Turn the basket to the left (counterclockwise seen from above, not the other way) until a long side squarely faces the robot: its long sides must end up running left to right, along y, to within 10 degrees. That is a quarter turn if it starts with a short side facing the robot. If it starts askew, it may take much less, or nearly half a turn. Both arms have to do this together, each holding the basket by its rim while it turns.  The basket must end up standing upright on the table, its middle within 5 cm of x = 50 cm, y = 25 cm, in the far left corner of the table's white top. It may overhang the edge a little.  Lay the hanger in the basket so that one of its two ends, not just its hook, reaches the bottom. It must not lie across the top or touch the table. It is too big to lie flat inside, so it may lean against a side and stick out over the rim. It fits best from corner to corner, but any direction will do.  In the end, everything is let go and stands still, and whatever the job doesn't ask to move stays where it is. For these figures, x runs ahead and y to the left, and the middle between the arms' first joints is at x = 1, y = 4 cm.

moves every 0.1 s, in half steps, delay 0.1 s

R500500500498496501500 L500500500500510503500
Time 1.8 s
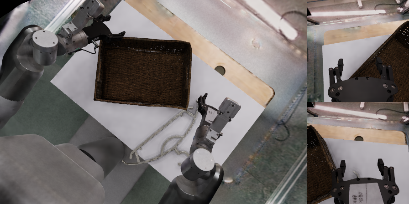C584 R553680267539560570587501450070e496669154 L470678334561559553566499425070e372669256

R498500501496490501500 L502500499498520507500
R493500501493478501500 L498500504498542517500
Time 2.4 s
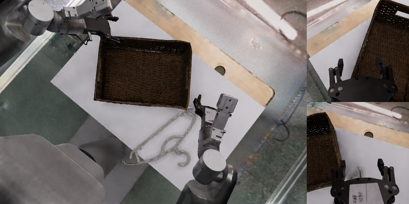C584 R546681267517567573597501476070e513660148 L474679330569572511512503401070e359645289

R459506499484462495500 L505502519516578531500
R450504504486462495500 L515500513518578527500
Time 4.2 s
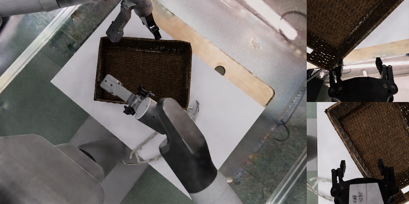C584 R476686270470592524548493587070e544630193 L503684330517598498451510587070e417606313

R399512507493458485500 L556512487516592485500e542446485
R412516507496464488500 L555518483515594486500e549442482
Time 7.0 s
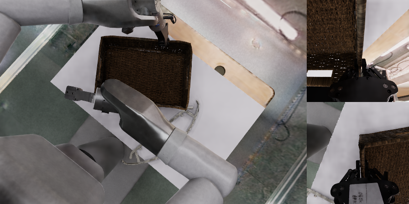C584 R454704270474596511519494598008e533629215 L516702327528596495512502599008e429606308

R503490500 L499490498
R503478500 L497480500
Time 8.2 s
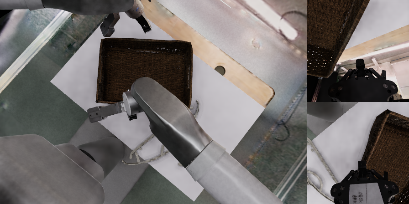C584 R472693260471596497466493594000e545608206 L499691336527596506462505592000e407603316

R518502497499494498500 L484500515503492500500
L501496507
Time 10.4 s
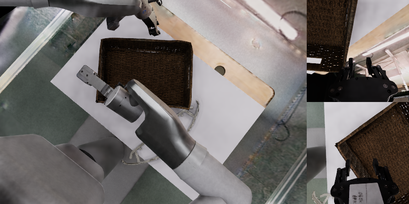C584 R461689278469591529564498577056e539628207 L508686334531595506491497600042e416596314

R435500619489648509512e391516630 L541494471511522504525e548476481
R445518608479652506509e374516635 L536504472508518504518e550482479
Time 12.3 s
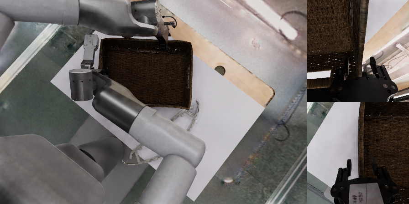C584 R448704300496591541600505499037e516632230 L516701327528596507507490599038e429601308

R499510498500500500463 L498510501500500500462
R500504500500500500476 L501502502500500500475
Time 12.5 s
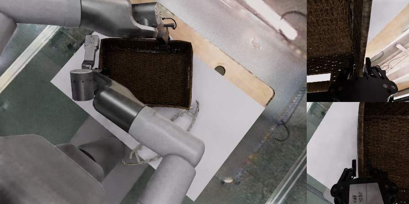C584 R448705300495591541600506499007e516632230 L516702327528596507507490599009e429602308

R502502499500500500494 L500502500500500500492
R502502499500500500494 L499502498500500500492
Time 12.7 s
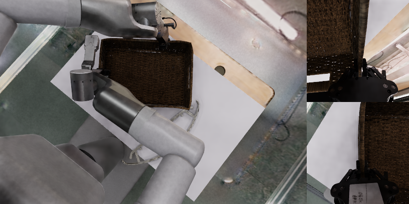C584 R448705300495591541600506499007e516632230 L516702327528596507507490599009e429602308

R502502499500500500494 L499502498500500500492
R500492497499498498494 L497492502
R499482496499496498494 L494482505500496500492
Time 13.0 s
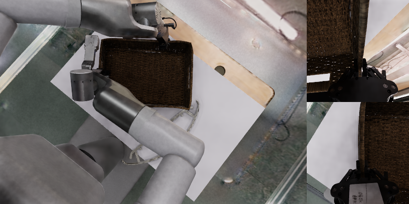C584 R448705300495591541600506499007e516632230 L516702327528596507507491599009e429602308

R495478481497480500494 L472476526500480500492
R494474469496466501493 L454472548500466500492
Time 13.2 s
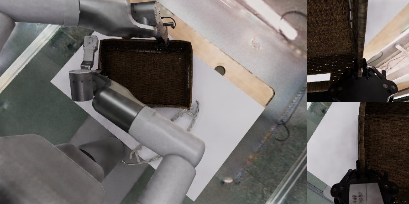C584 R447703298492592539600506505007e518631229 L514700329527596509501490600009e426601310

R498482458494454499493 L434482559499454498492
R502490453493448498493 L425490560500448497492
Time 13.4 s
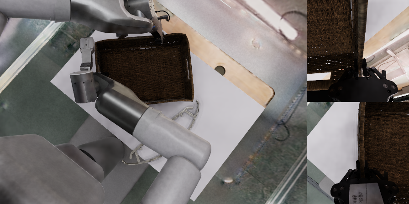C584 R446702294486593535597507521007e521628228 L507698335526596514484490598008e420601312

R510494451492446496493 L416496552499446498492
R516494452494446495493 L413496547499446498493
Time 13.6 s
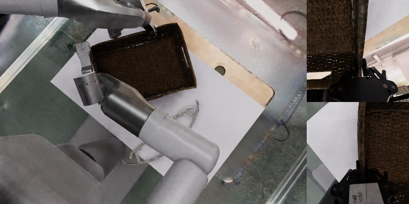C584 R447702288481594528591507540007e524624227 L498699341522596518465490593008e413602315

R527494456494448495493e530468487 L412496540500446497493
R532494460494446495493 L413496534502446499493
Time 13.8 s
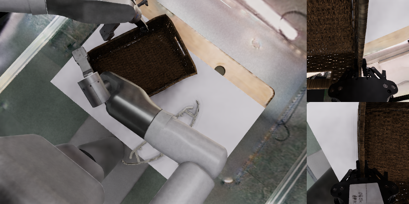C584 R449702283477595521582506557007e527621226 L489699345519596522447491584008e406603316

R539494465495446494493 L413496524500446500493
R544494469494448492493e513412507 L412496520499446498493
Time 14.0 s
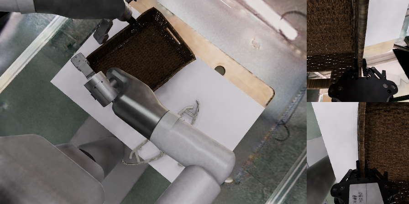C584 R453701279475596515568507573007e530616225 L480699348513596526431490572008e400603317

R552496475495448491493e502392516 L413496512500448497493
R561496484497446490494 L415496508502446499493
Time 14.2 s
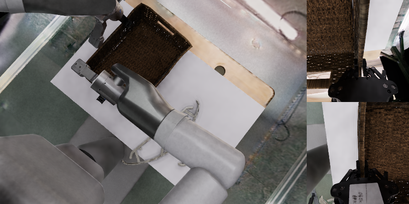C584 R457701276475596508553507584007e530607226 L471699348509596527419491557008e394603317

R567496489496446488494 L419496500502446499493
R570496496497446487493 L422494494502446499493
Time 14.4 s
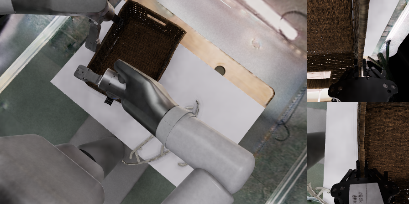C584 R464701275477597502536507593007e529598228 L462699348503596529409491540008e389603317

R572496505499446488493 L426494486500446500493
R571498511499446488493e491474505 L430496481500446500493
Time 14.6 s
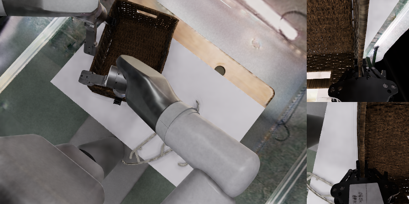C584 R470701275480598497516506598008e528592229 L455699346497596529403491521008e384604316

R573498519499446488493e495492504 L438496475502446499493
R567498524498448491493 L440496471502446499493e480480497
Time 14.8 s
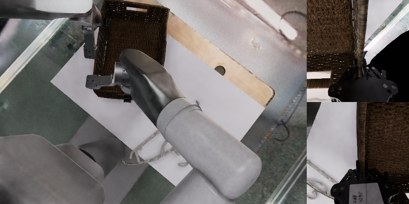C584 R478701277486599494496506600008e526590229 L448699343492596528400491501008e381603316

R568500533501448492493 L447496468500446500493e490476497
R569498543503448490493 L451494470502448503493
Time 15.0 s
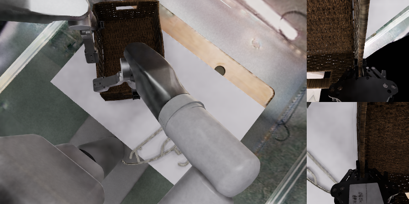C584 R485701281489599492476506597008e525590230 L443699339487596525402492481008e380602316

R570498552504448489493e493526511 L462496464503446500493
R570498557504446489493e495538509 L465498458502444499493
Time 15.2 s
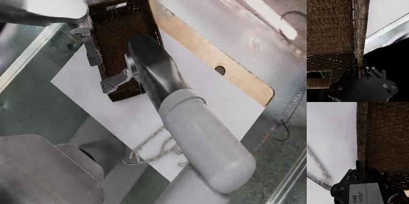C584 R492700286496600492457505590008e524592232 L439698335482596523408492462008e379602316

R558502562502450493493 L473498458500446500493e510484503
R556502566503452490493 L481500459500448500493e518480504
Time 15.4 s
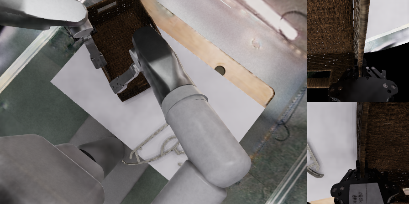C584 R498701292499600493441505580008e522595233 L437699329479596517417492444008e380601316

R546506563504460492493 L488504471502458503493
R537512555504468495493e478544517 L496512478501466502493
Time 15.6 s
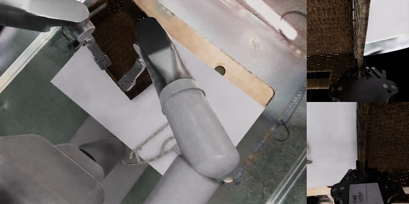C584 R502701299502600495429505570008e519598236 L436699325475596515427492432008e381600316

R526516533502480496493e491542507 L497518487500478500493
R514516515500494497493 L495522494500490500493e517494502
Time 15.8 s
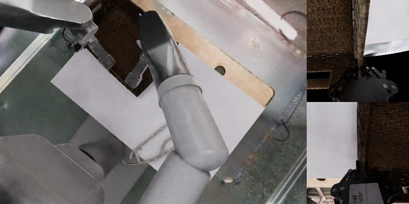C584 R504703303504600496423505563008e517601237 L436700324475596513433492426008e383601316

R508510504500498497528 L493516498500494503528e517482502
R504502502500500500528 L490506503501498504527
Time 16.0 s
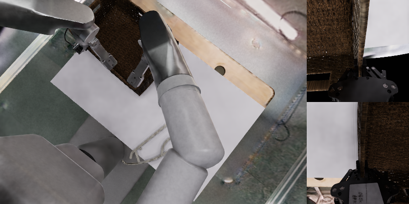C584 R505704304505600496422506563012e517603237 L436702323474596512434491425013e384600316

R503500500500500500522 L495500504501500502521
R500500500500500500505 L500498503500500500506
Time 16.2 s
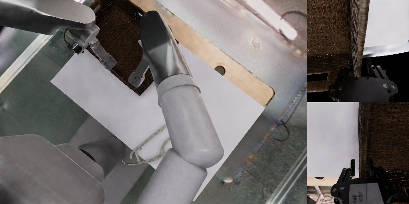C584 R505704304505600496423506563034e517603237 L435702323473596512435491425033e385600317

hold
hold
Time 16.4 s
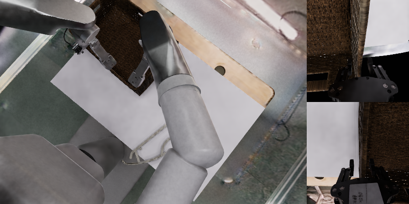C584 R505704304505600496423506563034e517603237 L435702324473596512435491425034e385599317

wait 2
R500486500 L500486500
R500472500 L500472500
R505444486498502504500 L500448503501496492500
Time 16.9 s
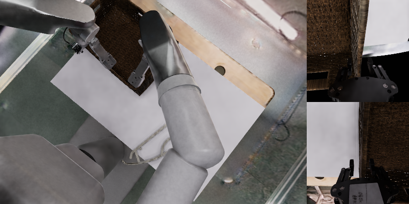C584 R505702304505600496423507563034e518601237 L435700323473596512435491425034e383598316

R507424469496504508500 L498430504499492486500e452448487
R521442433492508516500 L494442512495478471511e416464476
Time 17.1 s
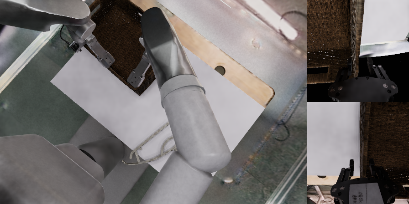C584 R506695300502600494423505564034e522597234 L434693323477597509437492423034e379594315

R529468400487512523500 L490462523497470460511
R535494379484512522500 L477476520493464462517
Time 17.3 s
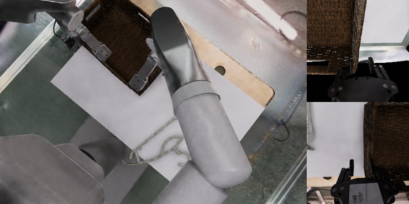C584 R508691291493599490426502567034e529593228 L434689325490599507445500417043e369593312

R532504382486512521500 L478478514492466466512
R529516381486512518500 L477480516490466470516
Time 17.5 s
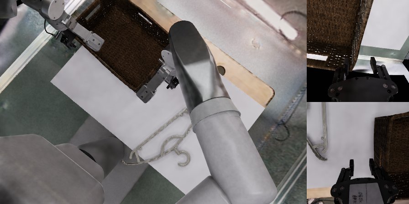C584 R511692279486598485429500570034e536592220 L432687327502600503455503411052e359596307

R529522381488510514500 L474482515486466473511
R526530384488510514500e544496426 L472480516488470474512
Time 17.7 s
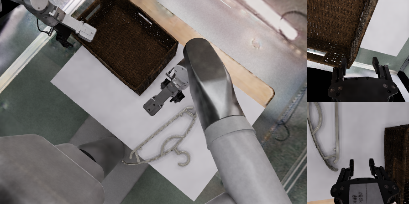C584 R514694267480596481431500573034e542592212 L429685327512599498466502406061e351598302

R526536384490510513500e538504425 L469480519489470476507
R524544388490508510500 L469480516492472476506
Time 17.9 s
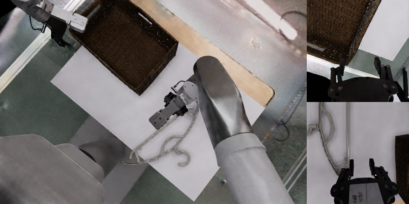C584 R517698255475595479434499575034e546593204 L426683328520598495476500403067e345599297

R521548393490508510500 L471478518493474478500
R510550411492506509500 L477480513494480482500
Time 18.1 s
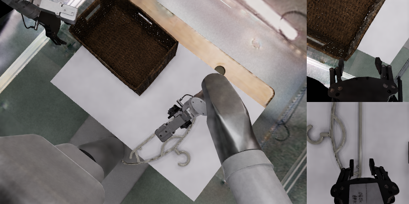C584 R519702245471593477436499577034e548594198 L423681330529596494485498401069e340601293

R506548430494504505500e518542448 L481484512497486487500
R497536457e512540463 L489490506499492493500
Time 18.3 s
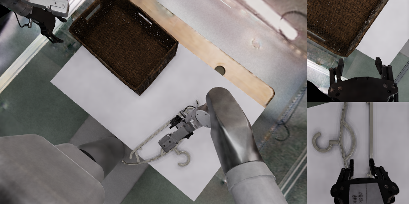C584 R521707238470592475437500577034e550598193 L422680331533594495490498401069e337602289

R492526476 L494494502
R494512492
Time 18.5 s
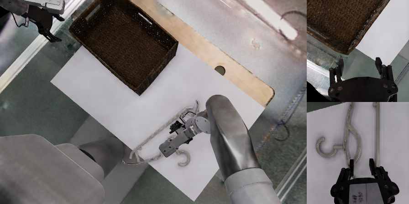C584 R520710235469592475437500578034e551601191 L421680331535594495492498400069e336603288

R499504498
hold
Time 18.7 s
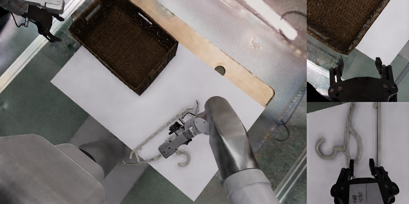C584 R520711235469592475437500578034e551601190 L421679331535594495492498400069e336603288

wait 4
R495516496
R488532491501502502500
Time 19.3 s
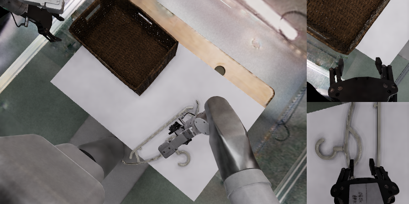C584 R520712235469592475437500578034e551602190 L421679331535594495492498400069e336603288

R482550483
R478560479
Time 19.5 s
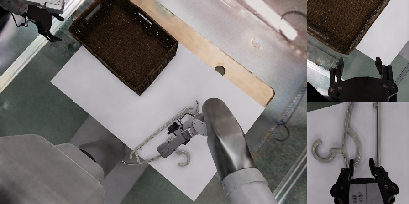C584 R518716234468592476438499578034e551605191 L421679331535594495492498400069e336603288

R478556479e496548498
R481546482e496544495
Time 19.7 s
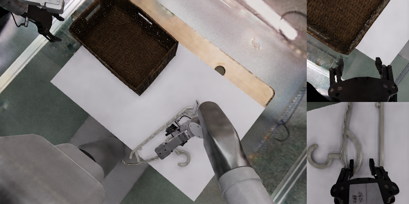C584 R516722232468592476437499578034e551608191 L421679331535594495492498400069e336603288

R487530490
R492518493
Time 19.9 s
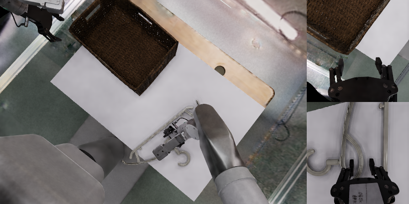C584 R515725230468591475438499578034e550611190 L421679331535594495492498400069e336603288

R497508500498500501466
R500504500498500501466
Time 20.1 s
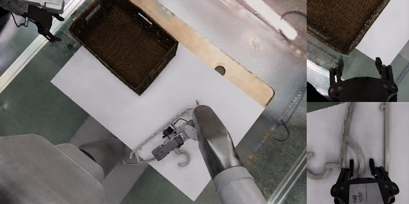C584 R514726230468591475438499578022e550612190 L421679331535594495492498400069e336603288

R500500500500500500478
R500500500499500498490
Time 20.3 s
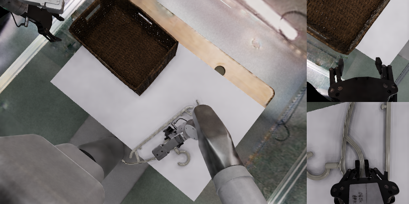C584 R514727230468591475438499578011e550612191 L421679331535594495492498400069e336603288

R500500500499500498490
R500500500500500500490
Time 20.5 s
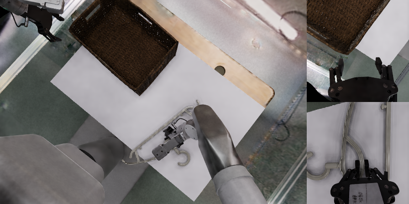C584 R514727230468591475438500578011e550612191 L421679331535594495492498400069e336603288

R500488500
R500476500
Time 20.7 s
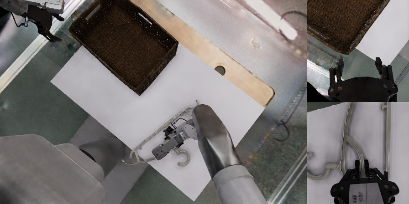C584 R514726230468591475438500578011e550612191 L421679331535594495492498400069e336603288

R500450500
R500432503
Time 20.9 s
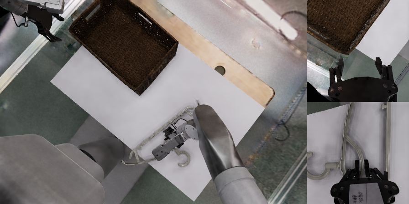C584 R514722229467591474438500578011e551609189 L421679331535594495492498400069e336603288

R502436506
R501448504
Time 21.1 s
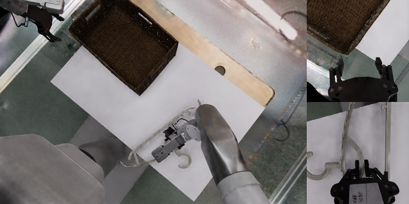C584 R514715230467591475438500578011e551606187 L421679331535594495492498400069e336603288

R501472502
R501490502
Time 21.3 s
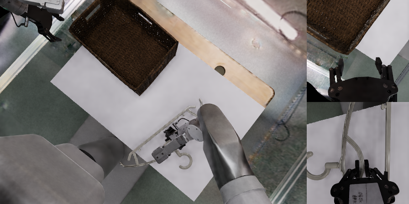C584 R514712230468591475438499578011e552604186 L421679331535594495492498400069e336603288

hold
hold
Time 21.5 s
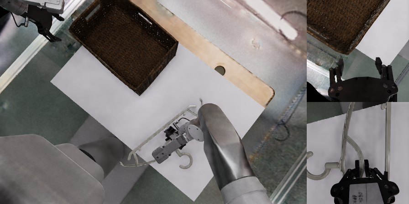C584 R514712230468591475438499578011e552604186 L421679331535594495492498400069e336603288

hold
R498484504500502500490
R496468511
R487444545507510499490
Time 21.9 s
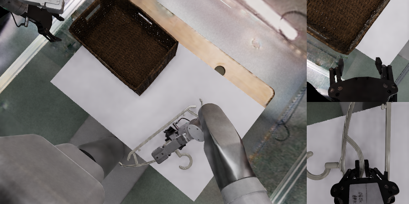C584 R514709231467591475439500579011e552602185 L421679331535594495492498400069e336603288

R478428573512516499490
R470424599516520498490
